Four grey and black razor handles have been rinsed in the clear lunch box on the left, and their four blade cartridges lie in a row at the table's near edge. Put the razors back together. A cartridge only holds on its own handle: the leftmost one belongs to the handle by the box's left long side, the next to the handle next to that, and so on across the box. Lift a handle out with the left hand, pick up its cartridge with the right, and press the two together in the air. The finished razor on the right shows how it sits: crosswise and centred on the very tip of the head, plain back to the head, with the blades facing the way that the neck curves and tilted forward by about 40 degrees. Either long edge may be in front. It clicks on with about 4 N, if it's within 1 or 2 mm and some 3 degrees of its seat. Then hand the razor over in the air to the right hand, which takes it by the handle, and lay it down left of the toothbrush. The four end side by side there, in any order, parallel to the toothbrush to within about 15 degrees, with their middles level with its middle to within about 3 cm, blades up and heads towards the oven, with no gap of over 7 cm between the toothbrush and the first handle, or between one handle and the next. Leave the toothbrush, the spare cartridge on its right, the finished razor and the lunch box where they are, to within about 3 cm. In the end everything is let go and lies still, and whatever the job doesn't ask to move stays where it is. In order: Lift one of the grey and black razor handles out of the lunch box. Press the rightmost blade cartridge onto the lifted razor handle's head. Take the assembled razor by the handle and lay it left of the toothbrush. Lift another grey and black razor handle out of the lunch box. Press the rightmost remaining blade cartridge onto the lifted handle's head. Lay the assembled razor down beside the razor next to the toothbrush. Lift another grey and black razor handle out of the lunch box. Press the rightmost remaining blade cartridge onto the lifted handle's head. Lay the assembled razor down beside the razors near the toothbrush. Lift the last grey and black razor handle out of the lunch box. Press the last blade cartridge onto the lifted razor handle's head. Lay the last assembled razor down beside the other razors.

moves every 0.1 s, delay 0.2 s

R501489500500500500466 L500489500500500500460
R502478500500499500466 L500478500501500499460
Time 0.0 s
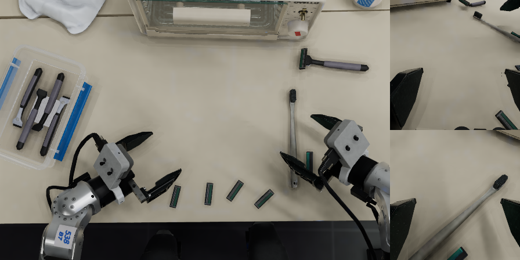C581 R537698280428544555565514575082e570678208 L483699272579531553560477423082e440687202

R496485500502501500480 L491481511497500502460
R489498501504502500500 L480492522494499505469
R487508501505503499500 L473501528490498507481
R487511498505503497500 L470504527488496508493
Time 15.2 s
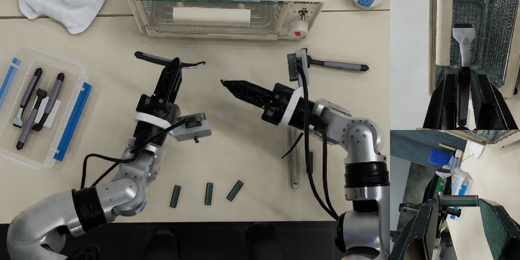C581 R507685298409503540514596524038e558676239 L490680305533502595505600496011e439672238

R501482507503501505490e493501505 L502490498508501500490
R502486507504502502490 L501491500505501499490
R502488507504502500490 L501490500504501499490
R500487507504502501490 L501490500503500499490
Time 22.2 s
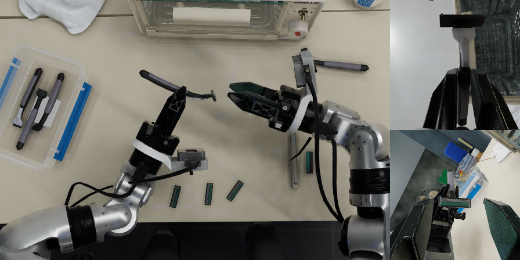C581 R508677293405491530508586550048e560677237 L492675292548481586490596527011e434671234

R490495488516489491500 L506498478511510516490
R491495490515490491480 L505501482510509517490
R491496491514490491480 L506503484510509517490
R492495492513491491489 L506505487510508518490
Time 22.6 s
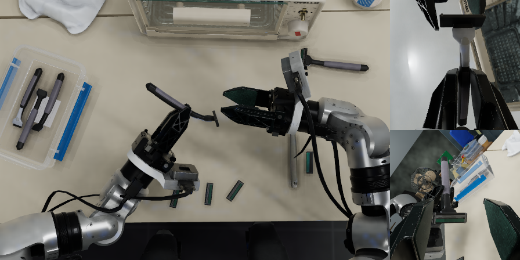C581 R505675288401496516508574567044e561674238 L494674284562480576476587542011e430666232

R493495493512492491500 L505505489509508518490
R494494493511492491500 L503506491509507519490
R494494494511492491500 L502508492508507519490
R494494495511492491500 L502508493507507519490
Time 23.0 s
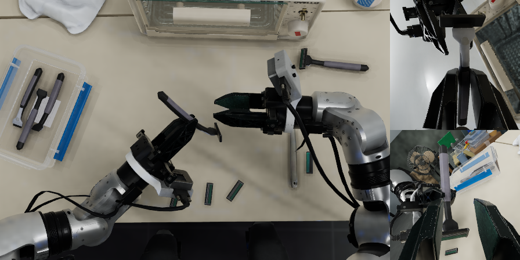C581 R502673286400503506506564577029e562672240 L496674280572484568466577554011e429661232

R495494496511492491500 L501508495507507520490
R496494497510493492500 L500508496506507518490
R496495498510494493500 L499509497505506517490
R497496499508496495500 L498509499503504513490
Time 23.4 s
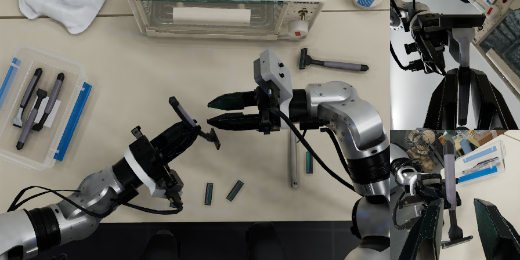C581 R499670283401514495503551586029e562667244 L498675278581496558455559567011e427655232

R497495500508496495500 L496508500503504513490
R496495500508495495500 L495508501504504514490
R496495500508496495500 L494507502504503513490
R499498501505498497500 L496507501501502508490
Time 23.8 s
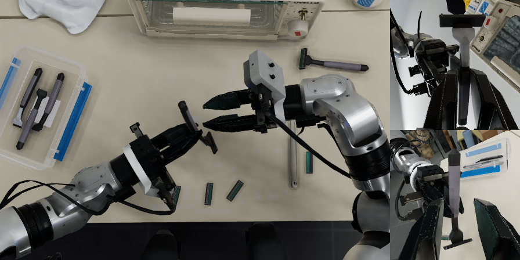C581 R497668282403521490500543590029e561665246 L498676277585507552451547574011e426651231

R501499502 L496505502499500504490
R501498503 L496503502
R501498504 L496502503
R501498504 L497502503
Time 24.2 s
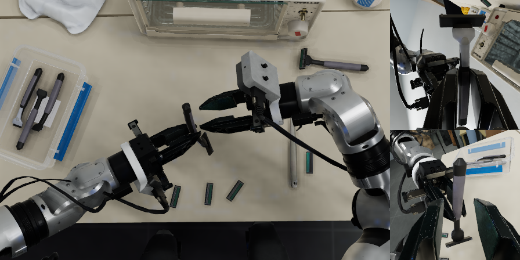C581 R496668281404524487497539592029e561663247 L497677276586513549450540577011e426649231

R501499503 L497501503
R501499502 L497501502
L498501501
hold
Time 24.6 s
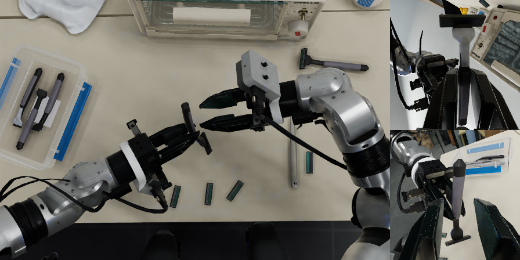C581 R496668282404524488498538592029e560663247 L497677277586514549450540576011e426649231

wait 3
R495500499
R490500499499499500500
R490500499
R490502498
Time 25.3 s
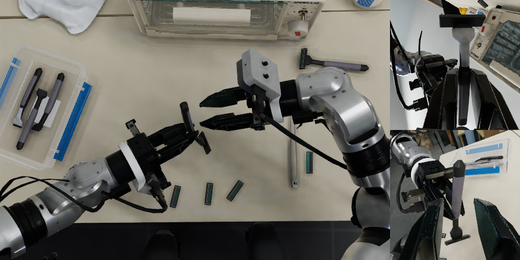C581 R496667282404524488498538593029e560663247 L496678277586514550449540576011e426649231

R492505498
R491504497
R493503497
R492503496
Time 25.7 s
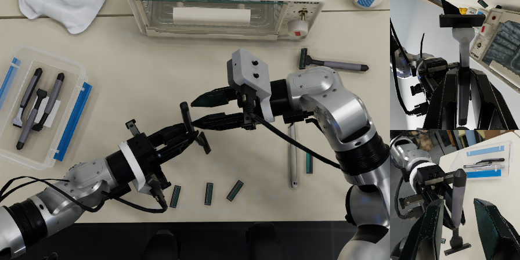C581 R493667282404524488498538593029e558663248 L496678277586514550449540576011e426649231

R491503496
R492502496
R495502497
R497501497499499500471
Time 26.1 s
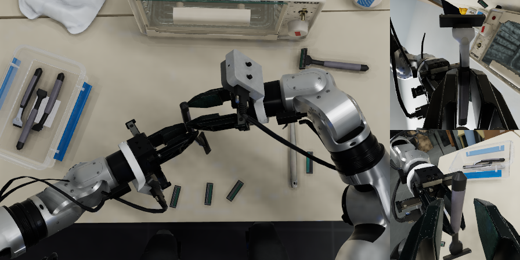C581 R491668282404524488498538592029e557664249 L496678277586514550449540576011e426649230

R497501497499499500471
R497501497499499500485
R498501498499499500488
R498501498500499500488
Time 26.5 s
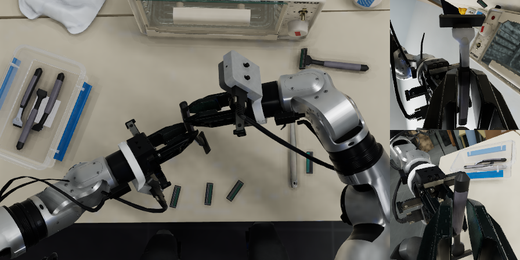C581 R490668282404524488498538592012e557664249 L496678277585514550449540576011e426649230

R498501498500499500488
R498500498
R499500498
hold
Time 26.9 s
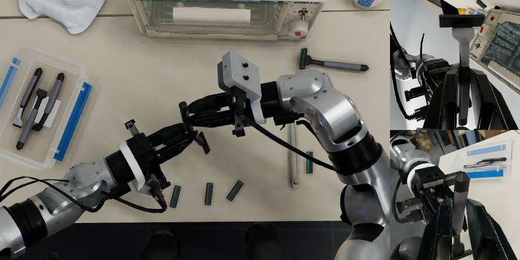C581 R490668282404524488498538592012e557664249 L496678277585515550448541575011e426649230

hold
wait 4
L501499500501500500516
L501499500501500500516
L501499500501500500513
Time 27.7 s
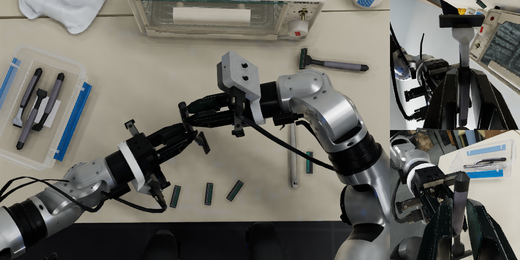C581 R490668282404525488498538592012e557664249 L496678277585515550448541575011e426649230

R502500502
R502500502
R502500502
R502500502
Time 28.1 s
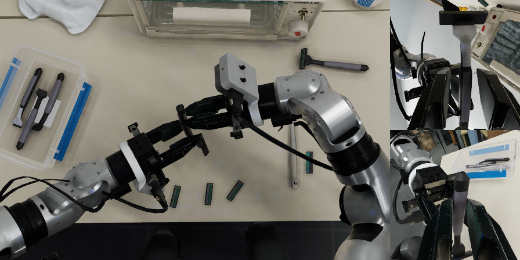C581 R489668281404524486496538592012e557664249 L497678277585514550449541576026e426649231

R503500507502501503490 L491499501503500502500
R504500512503502506490 L483498501506500503500
R504504508510498503490 L479503506505500507500
R503507498516494499490 L480510510502500509500
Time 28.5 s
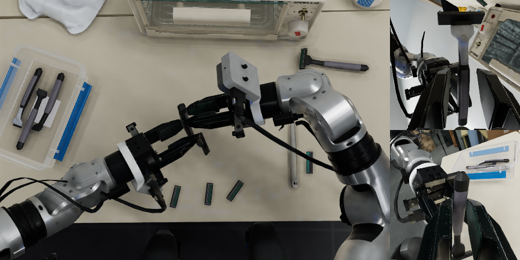C581 R490668282403522487496538592012e557664249 L495677277585514551448538577026e426648230

R502510489519491494490 L482515513497500511500
R501511485519489492490 L482516514495499512500
R500511483519488492490 L481516515494498512493
R501512483519488492490 L480515515494497511493
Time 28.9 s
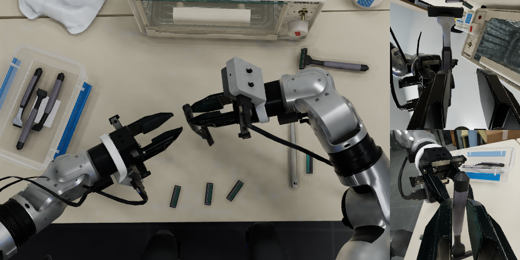C581 R491670281404525485490522597012e558665248 L489679280584521550445530578026e425646228

R502512484520488492490 L479513515494496511495
R503512486520488492490 L480512514495497511500
R505513487519488492490 L479511514495497511500
R506514488519488492490 L478511514495497511500
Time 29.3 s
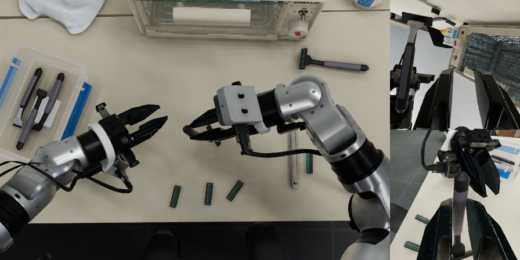C581 R492673275410537478477501597012e560665247 L482684285579535551440526575020e425644229

R507514488519488491490 L478510513494497512500
R508514489519487491490 L478509513494496512500
R509514490518487491490 L478508512494496512500
R510515491518487492490 L477507512494496511500
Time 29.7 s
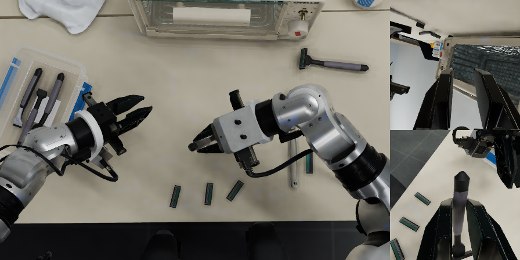C581 R494677271417550475463483591012e562664246 L476686290572548550435522572020e426643230

R512515492518488491490 L476506511494495511500
R513514493518488491490e509490496 L475506511494495512500
R514514495518487491490e509488497 L475506510493494512500
R514514496517487491490 L474505509493494512500
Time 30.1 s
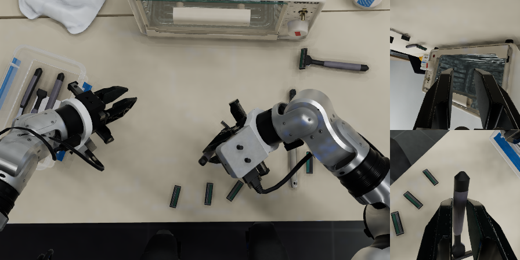C581 R498682267426563475447469579012e564663244 L469688293563560550429517568020e427641232

R514513498517487491490 L473505508493493511500
R516513500518487491490 L472504507493493511500
R518513501518487490490 L471504506492492511500
R519514502517487490490e507489497 L470503506492491511500
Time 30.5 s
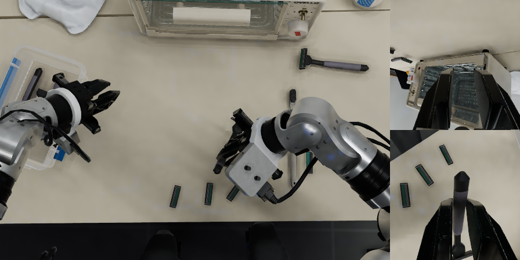C581 R503686265437575479433461563012e567659243 L461689296551571548424512563020e429640234

R520514503516487490490e507488497 L469503504491490511500
R520514505516487490490 L468502502491490510500
R521513507516487490490 L467501500491490510500
R523512510517488490490 L466501499490489510500
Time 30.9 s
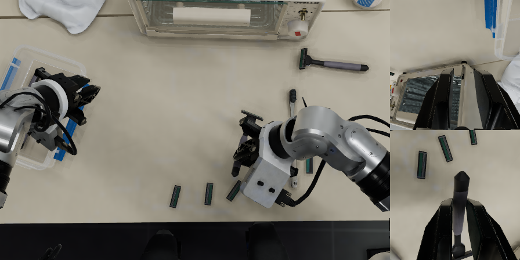C581 R510691266449585487419459542012e570656242 L452690298538581545417508556020e431638237

R524512511517488490490 L463502495489489510500
R524513512517488490490 L460502492488488510500
R522512512516488491490 L457502487488488510500
R519511511514490493490 L459501486488489510500
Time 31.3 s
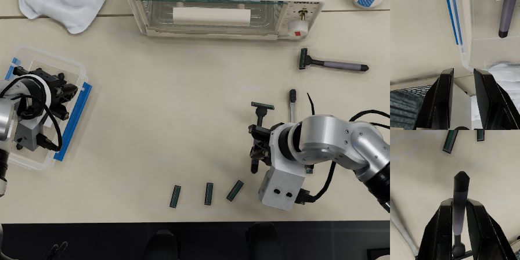C581 R518695268461592497410462520012e571655241 L442690297524589538411505546020e433636240

R516509509511492494490 L464500487490491508500e508493506
R510513506507496497490 L477500492494494506500e507492505
R505516504503499499490 L486500495497496503500
R502517503 L493502496498497501500
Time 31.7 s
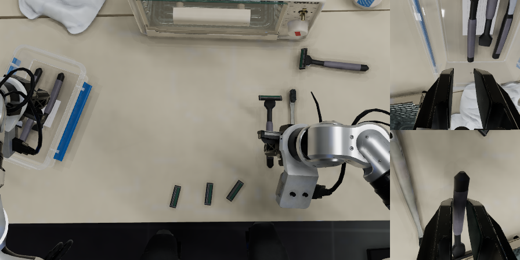C581 R523699271467594507406467504012e572655239 L432690293513595528407501538020e435635241

R501514502 L495500499
R502512502 L496499501
R501509501 L496499501
R501508501 L497499500
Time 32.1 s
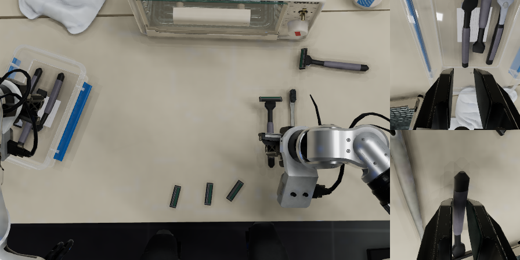C581 R524704271468594508405468502012e572658239 L429691291510596526406501535020e436634242

R501509501 Le503495501
R501510501 Le504495502
R501507501 L498501500
R501506500 L498502499
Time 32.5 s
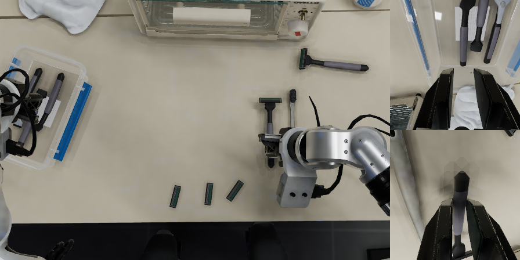C581 R525707271468594509405468502012e571659238 L428690292510596527406500534020e436633242

R500505500 L498500500
R500504500
R501503500
R501503499
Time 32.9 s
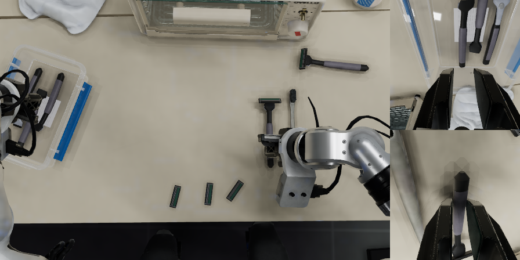C581 R525708272468594509405468502012e571660238 L428690292510596527406500534020e437633242

R500502499
R501502500
hold
hold
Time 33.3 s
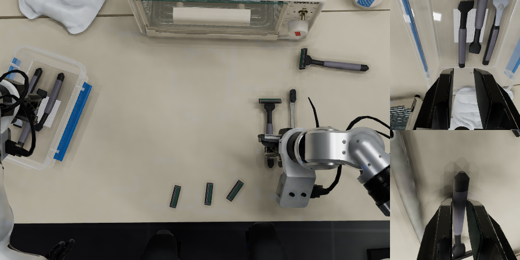C581 R525709271468594509405468502012e571660238 L428690291510596526406500534020e437632242

hold
hold
R500500500500500500515
R500500500500500500515
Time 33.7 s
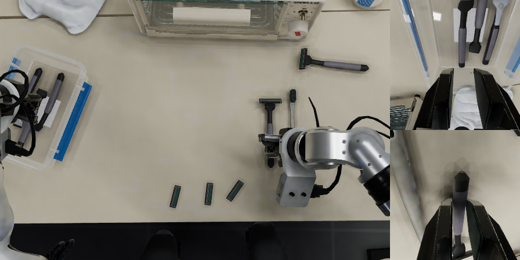C581 R525709272468594509405468502012e571660238 L428690291510596527406500534020e437632242

R500500500500500500511
hold
hold
hold
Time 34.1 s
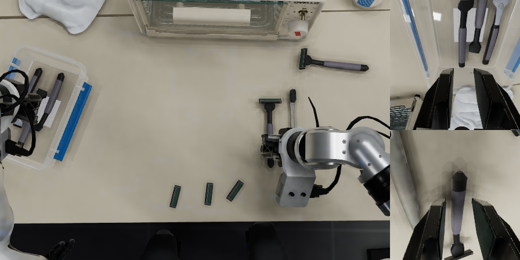C581 R524709272467594509406467502025e571660238 L428690292510596527406500534020e437632242

R504490499
R507479498500501500500
R501471496497506507500
R492468496495511514500
R487475497492515517523
R486483496491516517523
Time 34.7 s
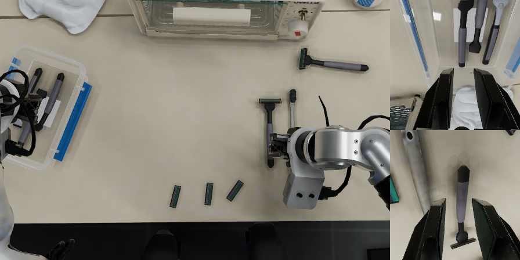C581 R527703271467594508406466507025e573657237 L428690292510596527406500534020e437632242

R486490495490516517512
R487493496491516517500
R488493497491516517500
R489493498491517516500
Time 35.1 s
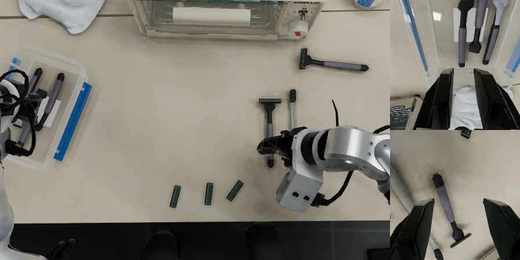C581 R524699269454589505415454526047e575655234 L428690292510596527406500534020e437632242

R489492498491517516500
R490492499491517515500
R491493499491518515500
R492493499491518515500
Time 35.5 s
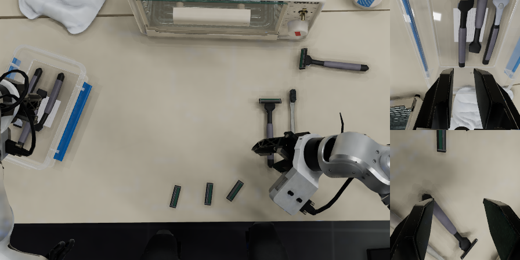C581 R520698268439579506434445551047e577657230 L428690292510596527406500534020e437632242

R493494499491518514500
R494494500491518514500
R495495499491519513500
R495496499491519513500
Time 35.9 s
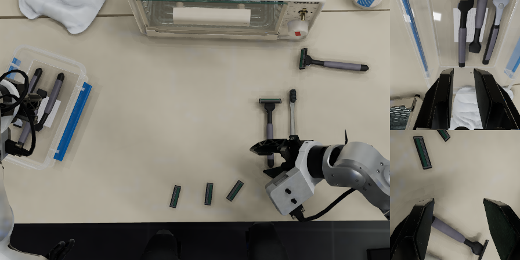C581 R518697267429570511456444570047e579657226 L428690292510596527406500534020e437632242

R496496499491519512500
R497496499490519512500
R498497498490519511500
R498498497490519511500e502502486
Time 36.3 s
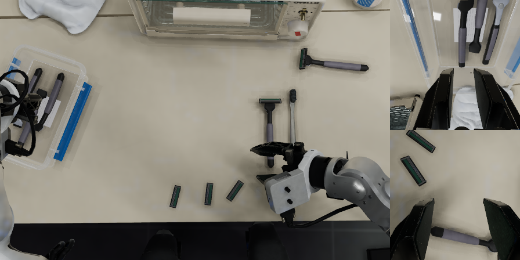C581 R517697267423561520481450584047e580657221 L428690292510596527406500534020e437632242

R499499496490519510500e502503486
R499499496490519510500
R499498496490519510500 L500507499493500503500
R500500495489519510500 L499513499485500506500
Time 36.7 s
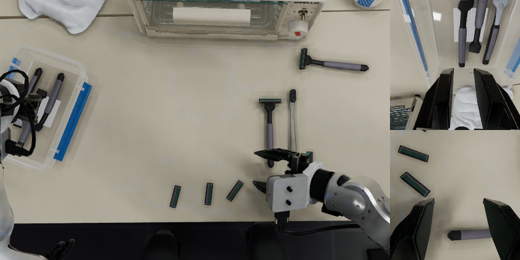C581 R518697265422556530507461592047e581657217 L428690292510596527406500534020e438633243

R501500493488518509500 L496523499487499506500
R501499492488518508500 L489525498495497504500
R498504487487518508500 L491525498500497502500
R494508484487517507500 L498523501
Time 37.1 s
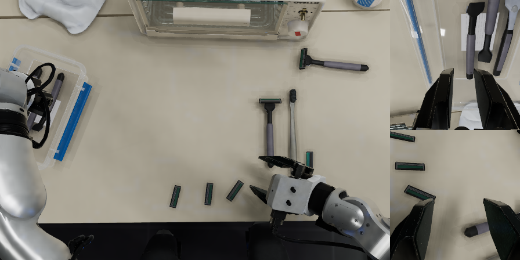C581 R519698264425552540532476592047e581657213 L430696292506599513407501536020e444638250

R494508487490511505500 L498515501
R494508487492507503500 L498506501
R495509487493506502500 L498501500
R494508486493506502500 L497501499
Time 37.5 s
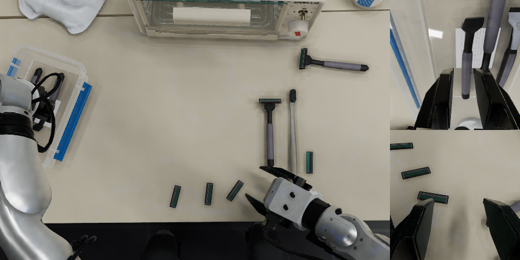C581 R518701260429553546549490587047e581657209 L429704291505599513406500534020e443643250

R494507487494504501500 L498501499
R495506488495503501500 L497501499
R495506488495503501500 L497501499
R496506489495504502500 L498501499
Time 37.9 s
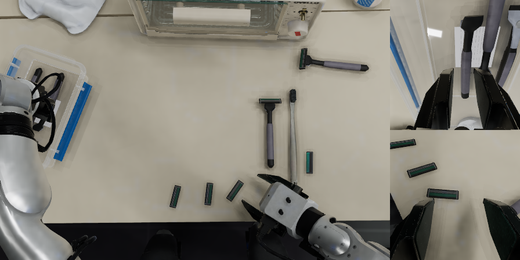C581 R517703258431555547554496584047e581659208 L429704292505599514406500534020e443643250

R495505489495503502500
R496504490496502501500
R497502492
R497501494
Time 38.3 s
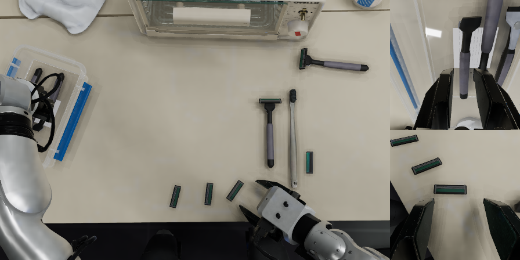C581 R517705255433556548558499582047e581661207 L428704292505599514406500534020e443643250

R497500495
R497500495
R497499495
R498500496
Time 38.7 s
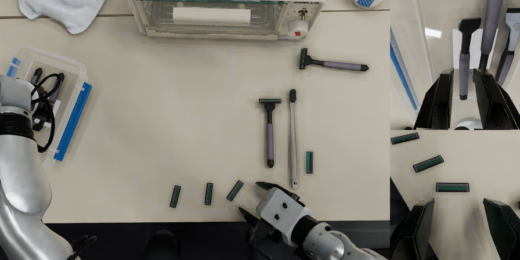C581 R517705255433557548558500581047e580661207 L428704291505599514406500534020e443643250

R499500497
hold
hold
hold
